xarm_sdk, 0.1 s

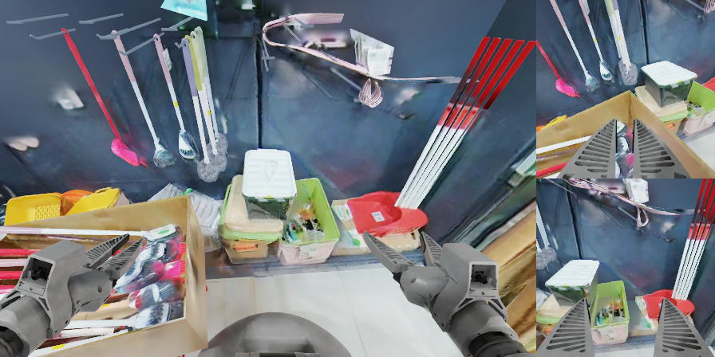R 341 -270 390, 93 -3 -37, -3 -100 1, 119. L 331 342 380, 88 -7 -46, -19 -96 -22, 27. Base. Camera 54 26 825, 75 0 -66, 0 -100 0
right.set_servo_cartesian([340.6, -270.1, 390.0, 177.7, -68.0, 0.5])
right.set_gripper_position(842)
left.set_servo_cartesian([331.3, 342.4, 379.6, -154.6, -59.1, -33.3])
left.set_gripper_position(188)
base.move(0.0, 0.0, 0.0)

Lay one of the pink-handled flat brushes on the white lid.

right.set_servo_cartesian([340.7, -270.1, 390.2, 177.8, -68.0, 0.5])
left.set_servo_cartesian([330.1, 370.8, 375.0, -149.7, -54.9, -42.5])
left.set_gripper_position(192)
base.move(-0.1, -0.1, 0.0)
